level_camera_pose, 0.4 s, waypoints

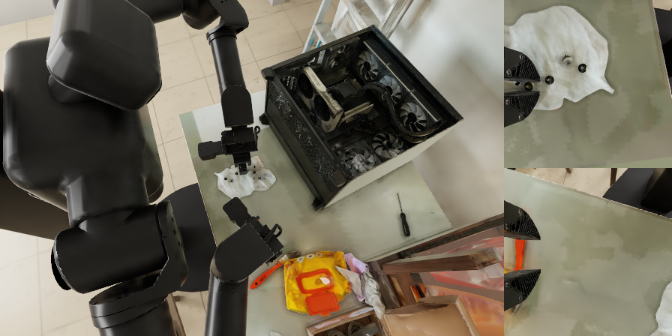R 22 851 85, 0 100 0, 78 0 63, 35. L -35 930 379, 0 100 -1, -15 1 99, 11. Camera 952, 0 92 38, 100 0 0
R506713271500600500578500563035 L491733345500600499485501599011

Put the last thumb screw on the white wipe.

R505713271500600500578500563036 L491733345500600500485501599021
